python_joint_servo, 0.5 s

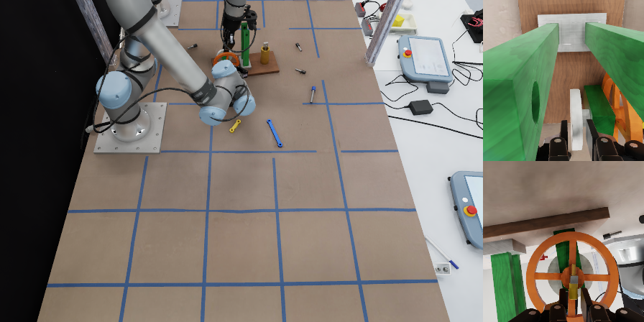R joints 72 -70 126 -85 -34 -326, 380 -122 96, -20 94 -26, -97 -15 17, 19. L joints -121 -108 -102 -70 83 -39, 369 -41 110, -21 -3 -98, 15 -99 0, 21. Camera 426 -1138 1018, 0 51 -86, 100 -1 0
right.servo_j([1.261, -1.224, 2.195, -1.480, -0.593, -5.688])
right.gripper.move(0.019)
left.servo_j([-2.110, -1.892, -1.773, -1.214, 1.442, -0.687])
left.gripper.move(0.021)

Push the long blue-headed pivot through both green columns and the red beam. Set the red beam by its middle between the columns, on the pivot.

right.servo_j([1.226, -1.228, 2.164, -1.436, -0.628, -5.703])
right.gripper.move(0.018)
left.servo_j([-2.098, -1.866, -1.748, -1.265, 1.444, -0.663])
left.gripper.move(0.022)
